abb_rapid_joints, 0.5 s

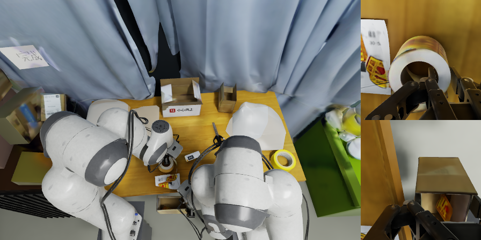R joints 87 23 -8 -173 2 207 -14, 77 -3 -26, 9 18 -98, -100 -1 -9, 67. L joints -24 2 -11 -164 -2 167 46, 292 108 39, 0 0 -100, 98 18 0, 25. Camera -120 28 1127, 51 0 -86, 1 -100 0
T_ROB_R: MoveAbsJ [87.4,22.5,-8.0,-173.1,2.2,206.9,-13.8], vmax, fine, tool0;
T_ROB_R: g_MoveTo 66.5;
T_ROB_L: MoveAbsJ [-23.6,2.4,-11.0,-164.4,-1.9,166.7,46.1], vmax, fine, tool0;
T_ROB_L: g_MoveTo 25.4;

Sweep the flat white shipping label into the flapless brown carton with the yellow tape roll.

T_ROB_R: MoveAbsJ [85.7,22.4,-8.3,-174.5,-0.1,208.1,-14.1], vmax, fine, tool0;
T_ROB_R: g_MoveTo 66.2;
T_ROB_L: MoveAbsJ [-25.1,0.2,-12.7,-166.9,-2.4,166.7,39.5], vmax, fine, tool0;
T_ROB_L: g_MoveTo 25.9;
